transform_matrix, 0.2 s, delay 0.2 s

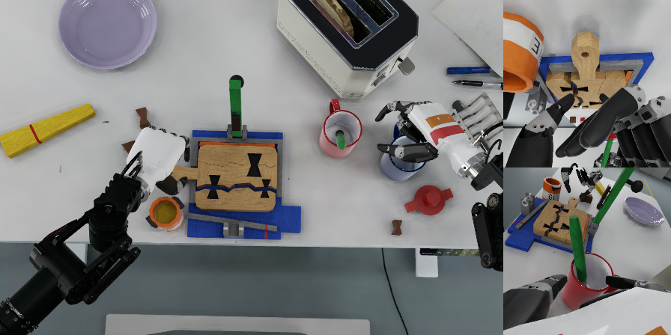R 487 -249 152, 4 89 -45, 94 12 31, 38, tips -51 103 197, -57 161 213, -54 106 159, -75 108 152, -95 111 146. L 432 90 69, -5 -59 -81, 100 -7 -1, 28, tips 34 111 188, 39 173 196, 42 129 142, 58 138 132, 77 145 123. Camera 166 -37 1260, 22 1 -97, 3 -100 0
right matrix: -0.334 0.942 0.036 0.487 0.438 0.121 0.891 -0.249 0.835 0.314 -0.453 0.152; gripper: 0.038; thumb: -0.051 0.103 0.197; index: -0.057 0.161 0.213; middle: -0.054 0.106 0.159; ring: -0.075 0.108 0.152; little: -0.095 0.111 0.146
left matrix: 0.053 0.998 -0.045 0.432 0.803 -0.070 -0.591 0.090 -0.593 -0.005 -0.805 0.069; gripper: 0.028; thumb: 0.034 0.111 0.188; index: 0.039 0.173 0.196; middle: 0.042 0.129 0.142; ring: 0.058 0.138 0.132; little: 0.077 0.145 0.123

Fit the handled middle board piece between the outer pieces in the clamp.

right matrix: -0.335 0.941 0.037 0.487 0.438 0.120 0.891 -0.250 0.834 0.315 -0.452 0.153; gripper: 0.044
left matrix: 0.093 0.994 -0.065 0.431 0.805 -0.113 -0.582 0.085 -0.586 0.002 -0.810 0.070; gripper: 0.072; thumb: 0.033 0.096 0.189; index: 0.036 0.188 0.197
